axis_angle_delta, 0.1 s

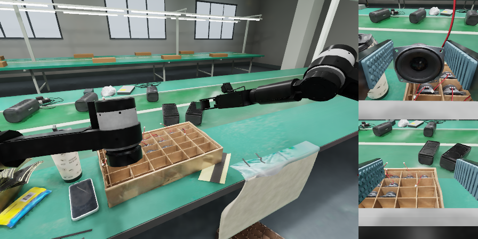R 685 -102 278, 80 45 -40, 48 -88 -1, 82. L 612 262 218, 82 50 -29, 52 -86 -1, 62. Base. Camera 97 0 495, 90 0 -43, 0 -100 1

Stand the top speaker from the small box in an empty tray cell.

right position: 0.0 0.0 0.0; rotation: 0.53 -0.79 -0.32 0.1; gripper: 8.4
left position: -0.3 -2.3 -4.6; rotation: -0.47 0.25 -0.84 0.9; gripper: 2.1
base: 0.0 0.0 0.0
